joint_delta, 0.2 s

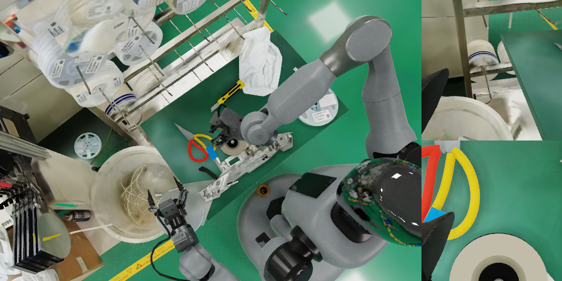R joints -120 -78 88 113 166 -6 52, 441 55 48, 42 12 -90, 34 -94 3, 98. L joints 98 -62 -70 -134 -39 33 22, 416 341 97, 93 -24 -28, -24 -97 4, 98. Camera 225 274 1176, 17 -15 -97, -66 -75 0

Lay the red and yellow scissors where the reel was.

R443467554443505531561500
